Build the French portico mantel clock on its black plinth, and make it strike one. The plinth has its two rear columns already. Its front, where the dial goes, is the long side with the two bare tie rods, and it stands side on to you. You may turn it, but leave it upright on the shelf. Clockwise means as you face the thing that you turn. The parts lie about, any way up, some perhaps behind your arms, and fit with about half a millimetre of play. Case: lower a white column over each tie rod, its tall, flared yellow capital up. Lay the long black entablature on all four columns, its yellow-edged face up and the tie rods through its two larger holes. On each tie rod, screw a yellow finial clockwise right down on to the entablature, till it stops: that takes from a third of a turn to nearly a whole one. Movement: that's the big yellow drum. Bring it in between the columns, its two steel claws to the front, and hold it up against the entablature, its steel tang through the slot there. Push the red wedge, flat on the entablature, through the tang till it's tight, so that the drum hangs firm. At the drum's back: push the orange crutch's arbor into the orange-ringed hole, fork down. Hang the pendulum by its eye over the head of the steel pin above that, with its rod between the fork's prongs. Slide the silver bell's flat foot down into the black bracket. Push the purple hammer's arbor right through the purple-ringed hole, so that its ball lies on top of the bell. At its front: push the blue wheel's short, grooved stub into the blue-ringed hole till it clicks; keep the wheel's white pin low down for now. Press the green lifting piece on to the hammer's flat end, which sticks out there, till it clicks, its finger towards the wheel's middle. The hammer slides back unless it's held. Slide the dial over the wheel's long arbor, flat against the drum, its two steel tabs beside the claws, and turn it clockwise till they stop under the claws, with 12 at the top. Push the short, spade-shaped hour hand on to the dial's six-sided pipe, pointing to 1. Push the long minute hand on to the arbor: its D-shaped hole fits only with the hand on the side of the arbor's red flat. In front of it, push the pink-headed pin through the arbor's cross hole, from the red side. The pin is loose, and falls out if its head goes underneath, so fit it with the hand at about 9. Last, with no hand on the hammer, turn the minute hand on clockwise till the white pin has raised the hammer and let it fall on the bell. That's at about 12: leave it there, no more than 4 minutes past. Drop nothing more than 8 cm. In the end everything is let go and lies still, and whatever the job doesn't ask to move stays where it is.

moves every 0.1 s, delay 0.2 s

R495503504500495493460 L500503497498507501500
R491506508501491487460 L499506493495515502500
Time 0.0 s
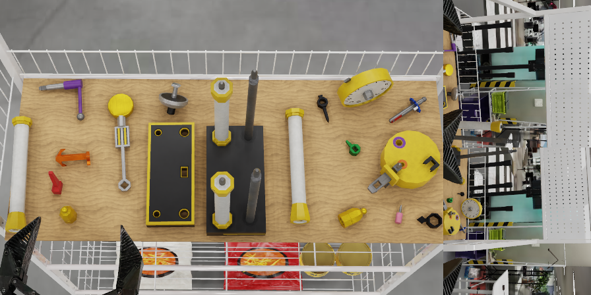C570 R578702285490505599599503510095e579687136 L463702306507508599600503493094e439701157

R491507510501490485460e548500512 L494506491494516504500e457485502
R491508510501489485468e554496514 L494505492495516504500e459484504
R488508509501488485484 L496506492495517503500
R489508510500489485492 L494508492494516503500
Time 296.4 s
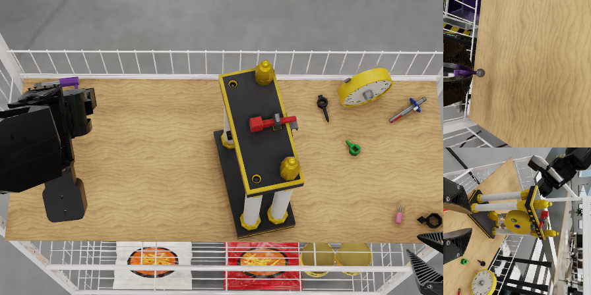C570 R562711297427534560563499577020e645641198 L447742358495582557401504486004e422664248

L512503482509515507500
L514502483509515507500
L511501484510514507500
L511502483510514507500
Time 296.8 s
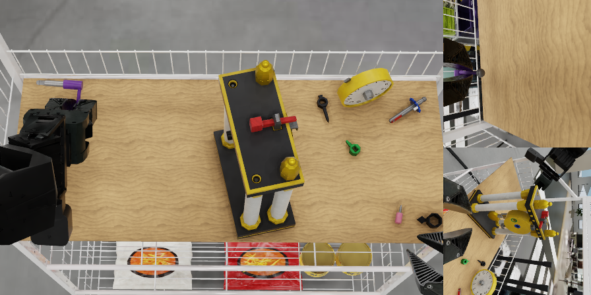C570 R562711297427534560563499577020e645641198 L449739353498574568400494504004e413665240

L511503482509515507500
L512503483509515507500
L510503483509514507500
L511503482509514507500
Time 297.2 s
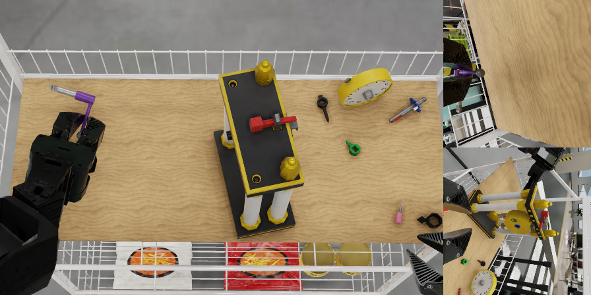C570 R562711297427534560563499577020e645641198 L453739348506563578404481522004e405666233

R485503501497501500500 L509502485508512506500
R470506501495503499500 L508503487506510505500
R461502501496503500500 L506502488506509505500
R475499500 L504502492503505502500
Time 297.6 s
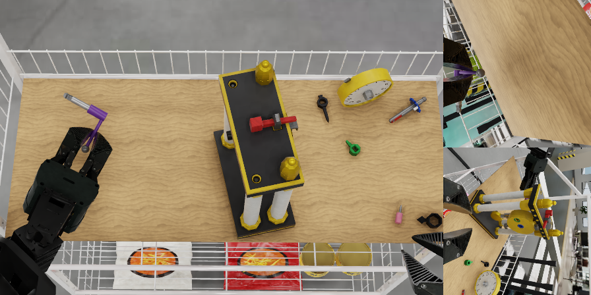C570 R558713297429537560565501576020e644643198 L456740342514553583413467536004e401666228

R476500500497502500500 L504502492503506502500
R470505502495504499500 L506499492506508504500
R460502501495503500500 L504503488506509505500
R476500501 L504503491503506503500
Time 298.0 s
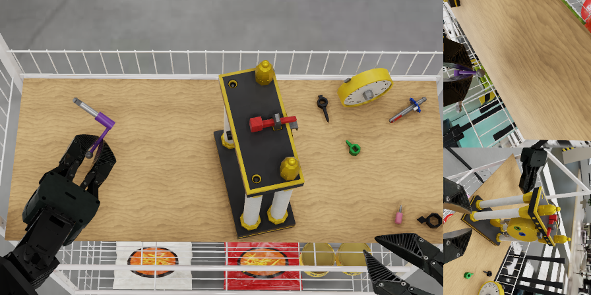C570 R547716297433542561569504572020e643649201 L458740339520548585419459542004e399666225

R476499501498501500500 L502502492503505503500
R471505502496503498500 L506499492506508504500
R461502500495503499500 L505503489506509505500
R476500501e488522510 L502503492503505503500
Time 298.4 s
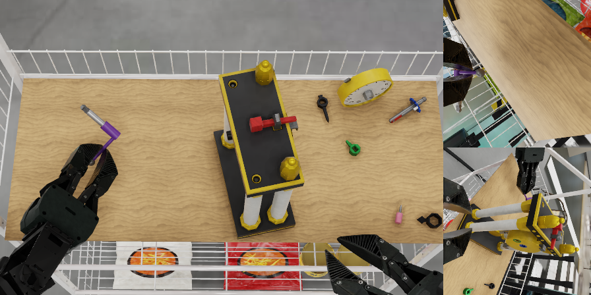C570 R536718297436547561572507569020e640657206 L460740336526543586426451547004e398666223

R476500502498501500500e486523510 L501503493503505503500
R471505504496503499500 L504500492506508504500
R463503504495503500500 L502504489506509505500
R479501504497502500500 L500504493503505503500
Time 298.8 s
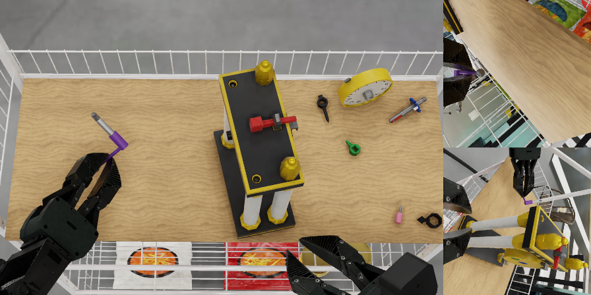C570 R524720297440551561575510566020e633667212 L463740333533539586434444550004e397666221

R480501507499501500500 L500503494503504503500
R474504513498502499500 L504500492506508504500
R465503513 L502503490506509505500
R481501510 L499503494503504503500
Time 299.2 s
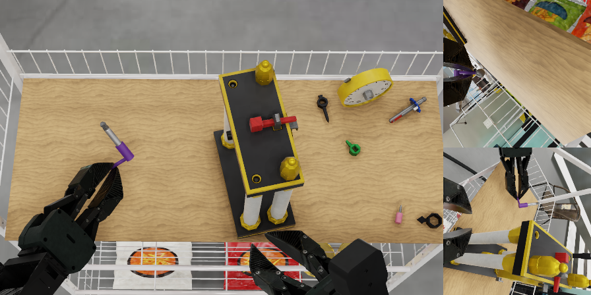C570 R513721299442554561577512563020e624676219 L464740330540534585443437552004e396666220

R481502510498501499500 L500502494503504503500
R474503515498502499500e469516518 L504501491505508505500
R466501516498501500500e464516519 L502502490506509505500
R483502511 L500501495504505503500
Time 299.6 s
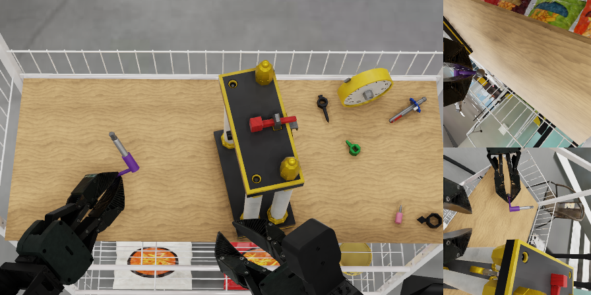C570 R503722303443556560578513561020e614681226 L466741326547531583452430553004e396666219

R482501512499502500500 L500501496504504503500
R476503515 L503500493506507504500
R473502513498501500500 L502501493505507504500
R483503511 L501501495504505503500
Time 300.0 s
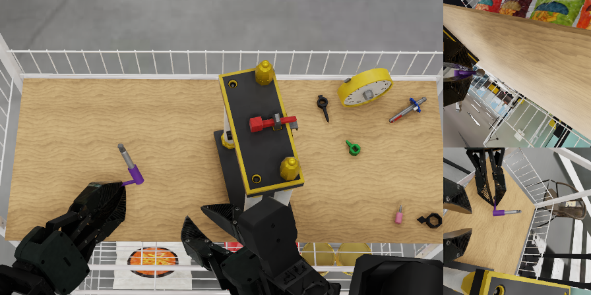C570 R492723308445558560579514559020e603686232 L468741323553528580462424552004e395666219

R486504509 L502499496504505503500
R489506509 L502500496503505503500e501493509
R490505508 L502499497503504502500e502491511
R492503506499500499500 L502500498503503502500
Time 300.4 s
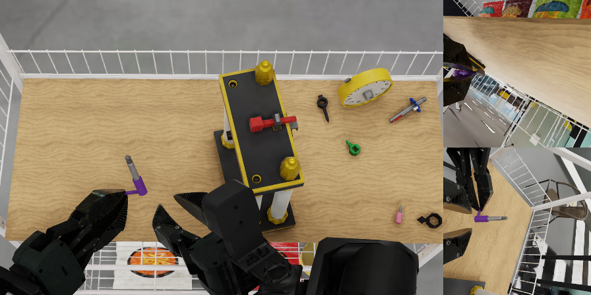C570 R485724312445559560580515558020e594687236 L469742320558527577470419551004e395666219

R493503505 L502501497502503502500
R494502505 L502499498502503501500
R495503504 L501499499502502501500
R494502504 L501500498502502501500e502492510
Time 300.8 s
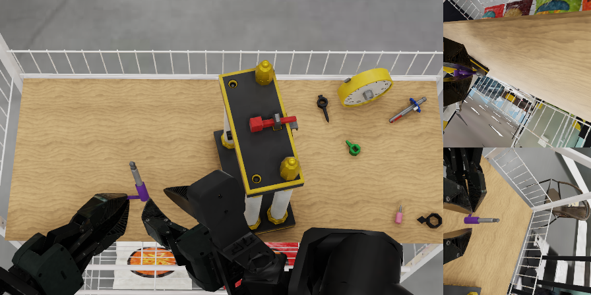C570 R481725315446560559580515558020e590687238 L469742319561526575475416549004e396664222

R494502504 L502499498502502501500e503491512
R497501502
hold
hold
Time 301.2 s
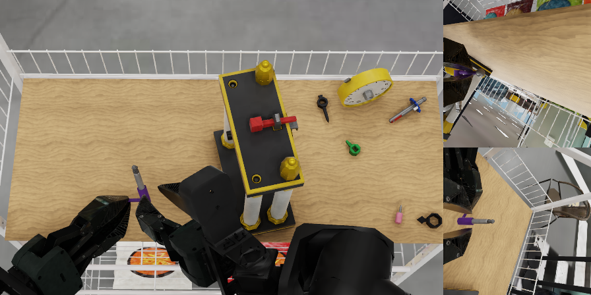C570 R479726316446560559580515558020e588687239 L470742318563525574478415548004e396662224

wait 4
R495505506
R492509511
R493507508500501500500
R495506507
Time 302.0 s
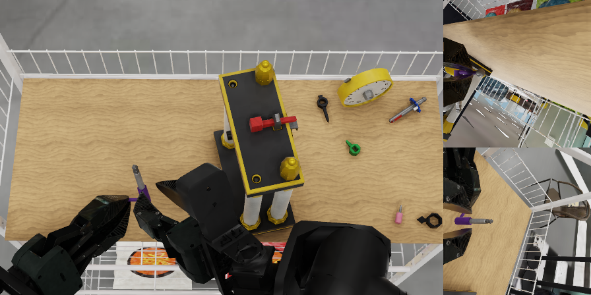C570 R478728318446560559580515558020e586687240 L470742318563525574478415547004e396662225

R494507506
R495506505
R497504503
R497503503
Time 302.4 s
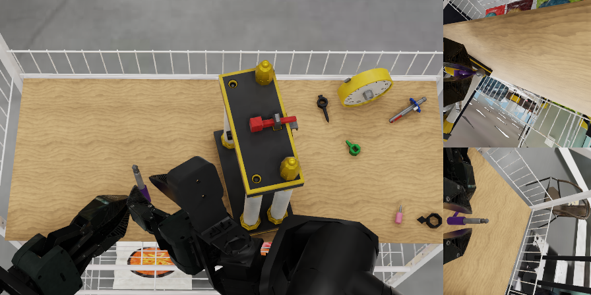C570 R476730321446560560580515558020e583686241 L470742318563525574478415547004e396662225

R496504504e498494506
R496503504e498494507
R498503503
R498503502
